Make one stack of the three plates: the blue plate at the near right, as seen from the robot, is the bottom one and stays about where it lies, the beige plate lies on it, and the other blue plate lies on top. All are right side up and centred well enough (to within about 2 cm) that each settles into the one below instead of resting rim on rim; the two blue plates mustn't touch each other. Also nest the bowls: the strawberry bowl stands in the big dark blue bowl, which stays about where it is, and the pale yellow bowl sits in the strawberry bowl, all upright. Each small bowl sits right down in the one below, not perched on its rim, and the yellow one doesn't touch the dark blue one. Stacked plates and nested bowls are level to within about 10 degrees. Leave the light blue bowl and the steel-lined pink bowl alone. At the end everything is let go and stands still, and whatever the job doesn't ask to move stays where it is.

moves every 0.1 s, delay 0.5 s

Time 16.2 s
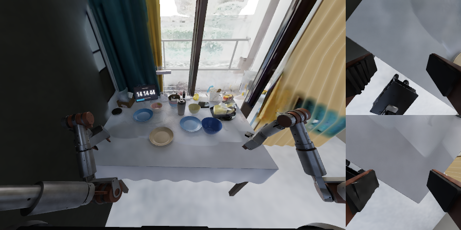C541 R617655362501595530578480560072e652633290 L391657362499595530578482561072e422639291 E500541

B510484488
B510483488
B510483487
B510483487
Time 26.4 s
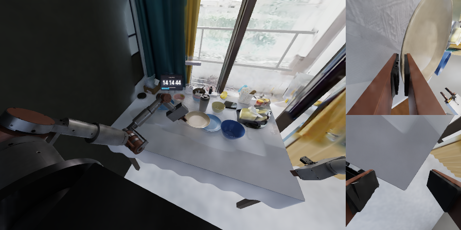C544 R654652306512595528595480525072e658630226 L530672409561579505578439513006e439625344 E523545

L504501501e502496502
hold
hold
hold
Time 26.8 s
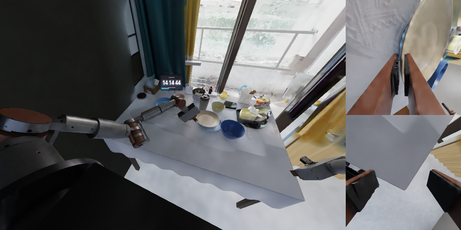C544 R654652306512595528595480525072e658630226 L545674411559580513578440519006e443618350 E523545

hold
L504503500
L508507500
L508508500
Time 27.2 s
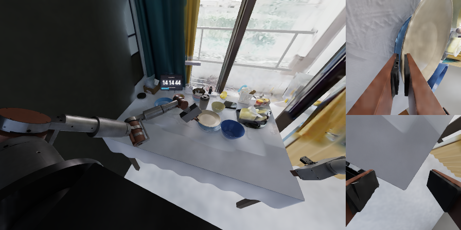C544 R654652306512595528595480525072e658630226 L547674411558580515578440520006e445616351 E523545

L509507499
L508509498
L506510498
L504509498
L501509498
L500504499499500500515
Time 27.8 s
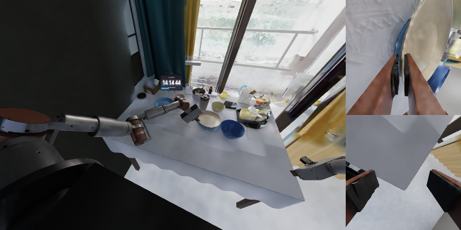C544 R654652306512595528595480525072e658630226 L549677412558580515578440520006e448614351 E523545

L500501500499500500515e499496504
L500500500500500500505
hold
hold
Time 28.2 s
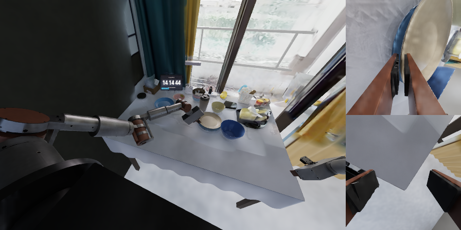C544 R654652306512595528595480525072e658630226 L552681412558580515578440520006e451612351 E523545

hold
L496493499
L492486498
L495480499501500500509
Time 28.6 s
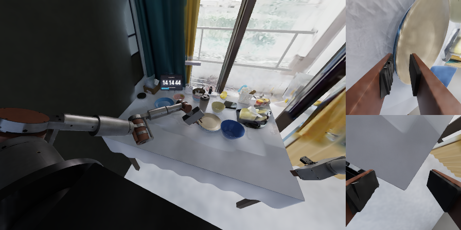C544 R654652306512595528595480525072e658630226 L553681411558580514578440520021e451612351 E523545

L496478500500500500509
L498479501
L500482501
L501490500
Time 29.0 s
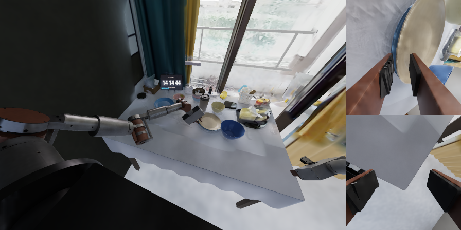C544 R654652306512595528595480525072e658630226 L552679411558580515577440520021e449613351 E523545

L500497500
hold
hold
hold
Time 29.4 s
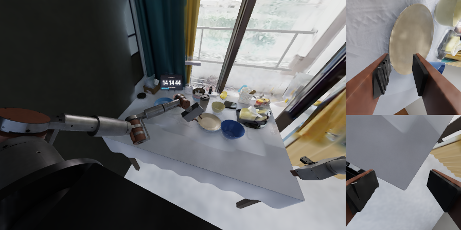C544 R654652306512595528595480525072e658630226 L550671410558580514578440520030e446614352 E523545

L485505512499495500500e491506500
L442518541498482499500e466520499
L388528572497468498500e437533496
L344527586499459498500e420535491
L401515549500476500500e451519492
L399505540503478501500e453513491
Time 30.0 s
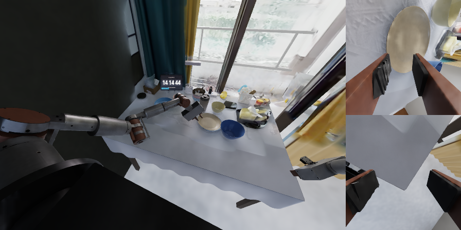C544 R654652306512595528595480525072e658630226 L550669411558580515577440521030e443615353 E523545

L368494551506470500500e439514487
L395494535505479502500e454508490
L459497511502493501500e482502496
L493500501
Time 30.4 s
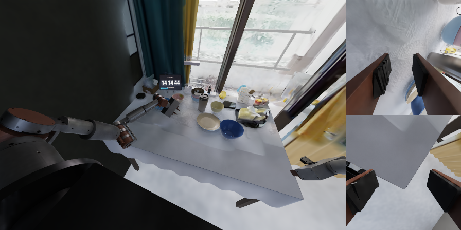C544 R654652306512595528595480525072e658630226 L502678440548579537558439555030e420626351 E523545

hold
hold
hold
hold
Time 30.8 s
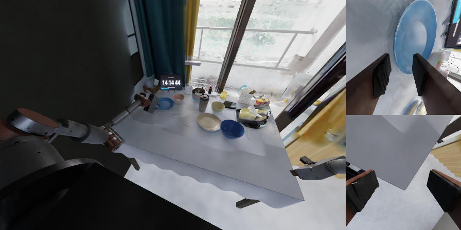C544 R654652306512595528595480525072e658630226 L461677456532577555539436566030e402630347 E523545

hold
L501504501500500500491
L502509502500499500491
L502511501
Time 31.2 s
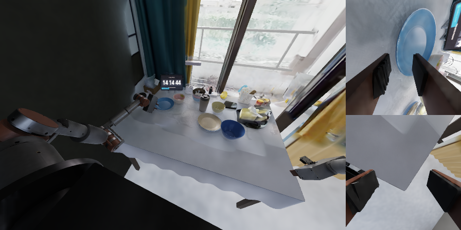C544 R654652306512595528595480525072e658630226 L461677456532577555539436566030e401630347 E523545

L502511501
L502510503
L503509503
L503508504
L503508505
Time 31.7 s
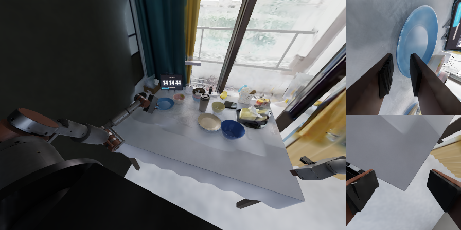C544 R654652306512595528595480525072e658630226 L462679456532577556539436566022e402630347 E523545

L503508505
L503508506
L502505504500500500490
L501502502500500500490
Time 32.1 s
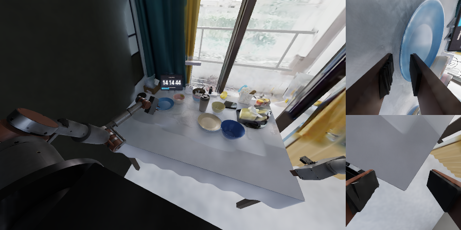C544 R654652306512595528595480525072e658630226 L463683457532577556538436566022e404630347 E523545

L500500501500500500485
L500500500500500500487
L500500500500500500495
L500500500500500500495
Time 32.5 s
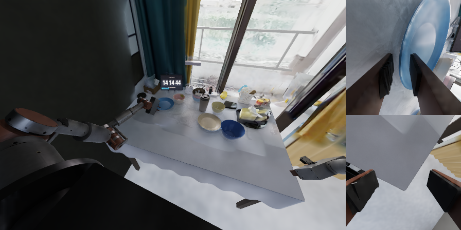C544 R654652306512595528595480525072e658630226 L464687460532577556538436566015e407629349 E523545

L500500500500500500495
L494490496
L488479492
L499471483
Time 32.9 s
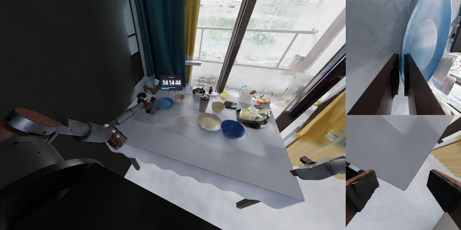C544 R654652306512595528595480525072e658630226 L464687460532576556539436566006e407628349 E523545

L511469473
L518467469
L520467467
L522465466
L521466467
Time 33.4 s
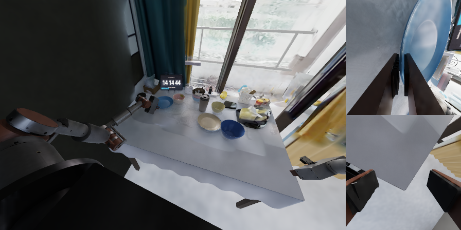C544 R654652306512595528595480525072e658630226 L462679456532577556538436566006e404630346 E523545

L521466467
L522464466
L522466468
L521468468
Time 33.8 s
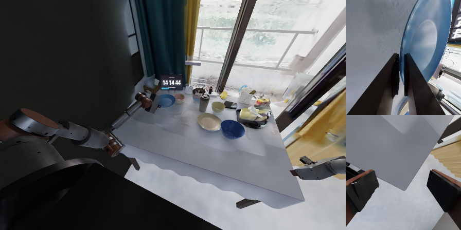C544 R654652306512595528595480525072e658630226 L469666444532576556538436566006e405634342 E523545

L516474476
L513481483
L507490491
L502497498
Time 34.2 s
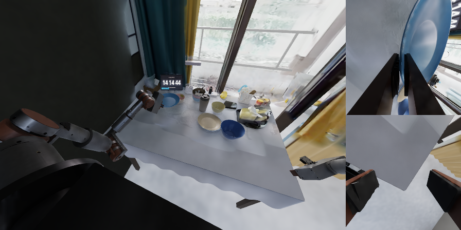C545 R654652306512595528595480525072e658630226 L477652429532577555539436566006e410636339 E523545

hold
hold
L507501500500502500495e501498502
L528505499500506500495e505495507
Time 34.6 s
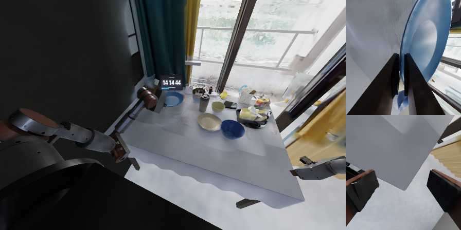C545 R654652306512595528595480525072e658630226 L483642419532577555539436566006e416636338 E523545

L553510496499512499495e511490513
L572515491499516499495e516485518
L581522485499518501495e519481521
L581526480499518501495e521477523
L574530479498517501495e521475523
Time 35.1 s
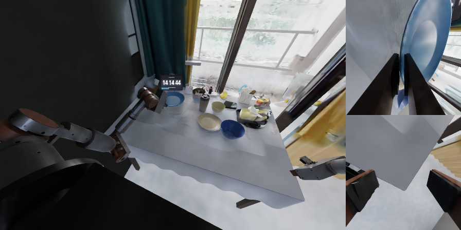C545 R654652306512595528595480525072e658630226 L487642419534577555540436565006e418635339 E523545

L563533481498515502495e522472523
L548532487500512503495e521473520
L533530494500509503495e518475517
L521526499500506503495e515478513
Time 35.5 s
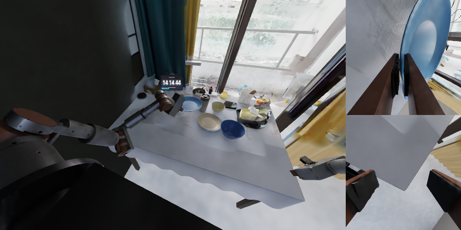C545 R654652306512595528595480525072e658630226 L523652412548577542556436553006e426627348 E523545

L513518503501504503495e512483510
L506509504e507489506
L501503502e501496502
hold
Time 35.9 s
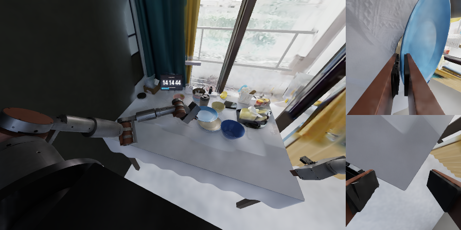C545 R654652306512595528595480525072e658630226 L544665406553579531566439543006e433618355 E523545

hold
hold
hold
L504503500
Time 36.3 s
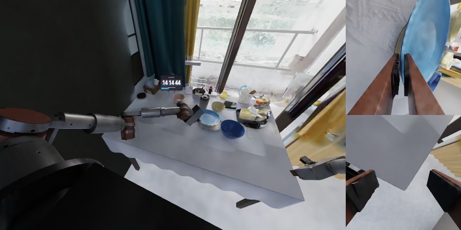C545 R654652306512595528595480525072e658630226 L549672407552581529570441540006e438612359 E523545

L509506500
L510507500
L509508500
L508509498e510505491
L506509498e508507490
L504509498
L502509498
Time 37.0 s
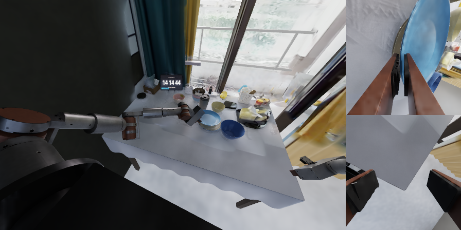C545 R654652306512595528595480525072e658630226 L551674407552581529570441540006e440611358 E523545

L500505499500500500515
L500501499500500500515
L500500500500500500505
hold
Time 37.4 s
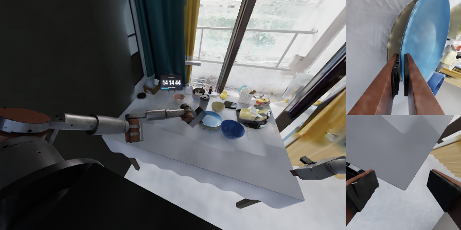C545 R654652306512595528595480525072e658630226 L554677407552580529570440539006e445612355 E523545

hold
hold
L494490499500500500510
L487481499500500500510
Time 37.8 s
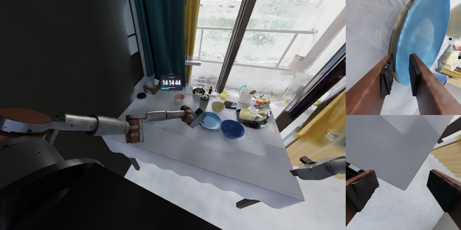C545 R654652306512595528595480525072e658630226 L555679406552580529570440539020e445613355 E523545

L481474513
L477469525
L475464530
L474462533
L473462535
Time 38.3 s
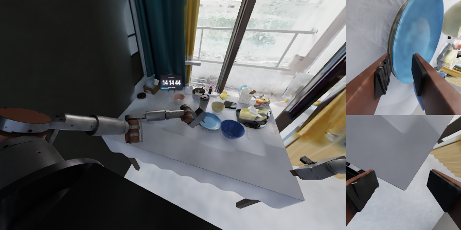C545 R654652306512595528595480525072e658630226 L554676405552580529570440539029e443612356 E523545

L472462534
L473463533
L474463534
L480470525
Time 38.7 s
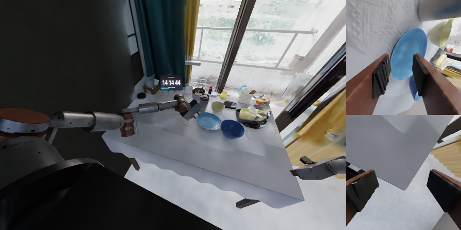C545 R654652306512595528595480525072e658630226 L543663415552580529570441539030e434608363 E523545

L485478519
L492489510
L498498503
hold
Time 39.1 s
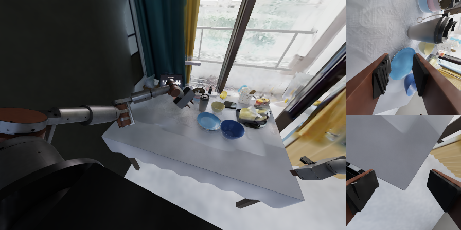C545 R654652306512595528595480525072e658630226 L532647429552580529570441539030e427599370 E523545

hold
hold
hold
B505497495
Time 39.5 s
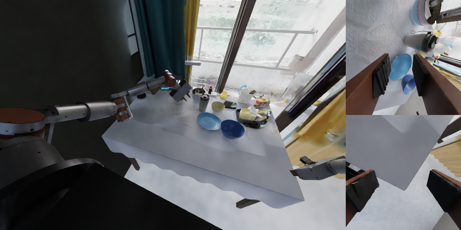C545 R654652306512595528595480525072e658630226 L527639436552580529570440539030e424594374 E523545

B509495491
B514493486
B516491484
B517491482
B517490482
B517490481
B517490481
B517491481
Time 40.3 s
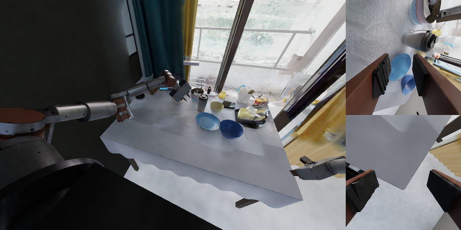C545 R654653303513595528595480524072e657631223 L528641435552580529570440538030e425595373 E523545

B517491481
B517491482
B517491482
B517490482
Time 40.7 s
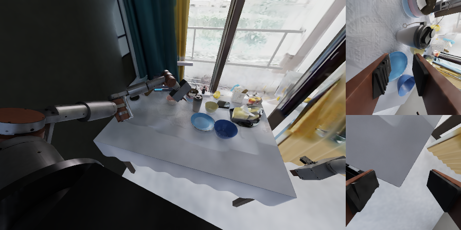C545 R656651304512595528595480524072e659629224 L529639435552580529570440539030e426593373 E523545

B517490482
B517490481
B517491481
B517491481
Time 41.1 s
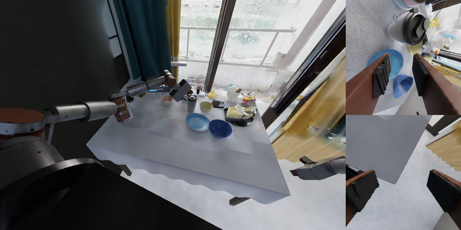C545 R656653304512595528595480525072e660631224 L529640435552580529570440539030e426595372 E523545

B517491481
B517491482
B517491482
B517491482
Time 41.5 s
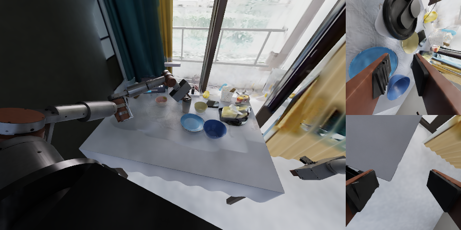C545 R651652302513595528595480524072e655630223 L525640434552580529570440539030e422594372 E523545

B517490482
B517490482
B517490481
B517491481
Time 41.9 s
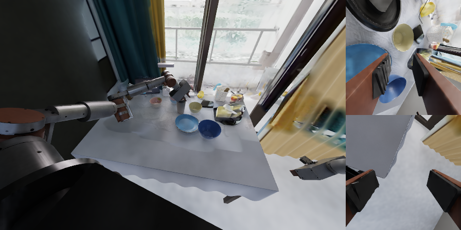C544 R655652306512595528595480525072e659630226 L528640437552580529570440539030e425594374 E523545

B517491481
B517491481
B517491482
B517491482
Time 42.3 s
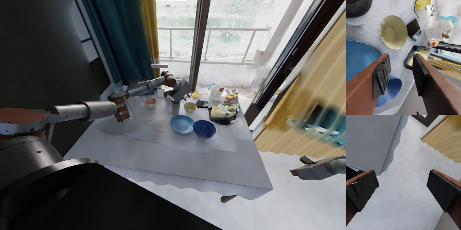C545 R656653305513595528595480524072e659631225 L530640437552580529570440539030e427594375 E523545

B517491482
B517491482
B517491481
B517490481
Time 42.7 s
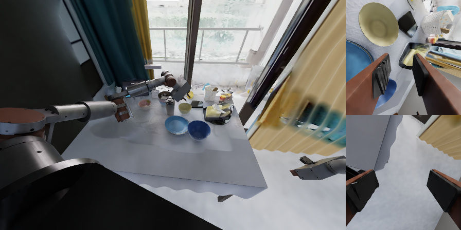C545 R653651304512595528595480525072e657629225 L525639435552580529570440540030e423593372 E523545

B517490481
B517490481
B517491481
B513494486
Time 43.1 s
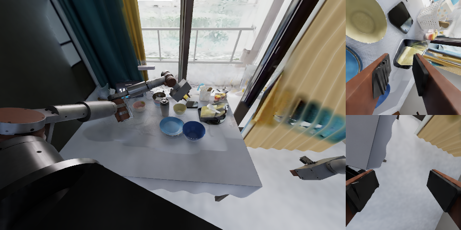C545 R656653301513595528595480524072e659631221 L529641433552580529570440539030e426595371 E523545

B509496492
B505498496
hold
hold
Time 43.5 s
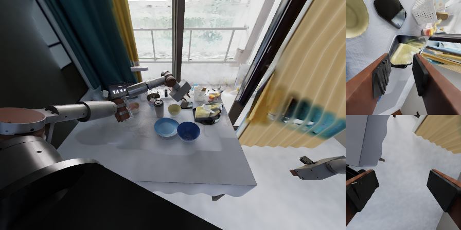C546 R653653308512595528595480525072e657631228 L524640438552580529570440540030e422594374 E523545

hold
hold
L498498502500499500500e498502499
L493495509501496499500e498503499
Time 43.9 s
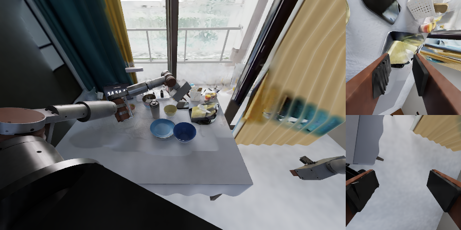C545 R657653304512595528595480525072e661631225 L530641435552580529570440539030e427595372 E523545

L485491519501492499500e497504498
L476489526500489499500e499505497
L468487532499486498500e498507496
L458488536499483498500e499508496
L448490538498480499500e499509495
